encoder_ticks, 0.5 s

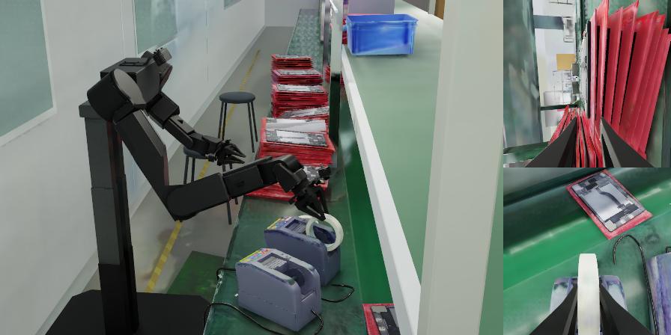R joints -38 15 18 -76 -9 -37 67, 607 -322 192, 64 -33 -69, -46 -89 0, 20. L joints -31 -55 -13 100 -44 23 1, 309 350 114, 92 -34 -19, -19 4 -98, 23. Camera 544 -1771 857, -9 94 -34, 100 9 0
1619,2219,2248,1185,1949,1622,2814,20,1696,1420,1898,3186,1543,2314,2065,23

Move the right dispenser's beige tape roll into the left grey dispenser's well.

1626,2216,2246,1195,1944,1625,2803,48,1696,1420,1898,3186,1543,2314,2065,24
